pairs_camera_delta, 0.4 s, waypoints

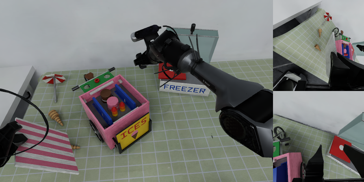R 55 -125 678, -11 -3 99, 93 -36 9, 69. L -279 117 421, 7 -5 100, 65 -75 -8, 5. Camera 606, -5 -66 -75

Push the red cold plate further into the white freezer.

R: position x=+48 y=-20 z=+82 rotation rx=+7.6 ry=+7.2 rz=+4.7 grip=+1 | L: position x=+0 y=+0 z=+0 rotation rx=+0.1 ry=+0.0 rz=+0.0 grip=-5
